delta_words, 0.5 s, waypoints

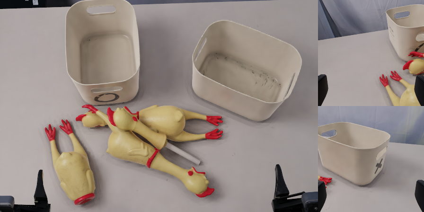R 297 790 212, -7 22 97, 99 -8 9, 100. L -292 781 195, -5 27 96, 99 16 0, 100. Camera 971, 0 91 41, 100 0 0

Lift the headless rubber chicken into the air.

L right 29 down 9 away 22 tipnear 31 ccw 7 tipright 18
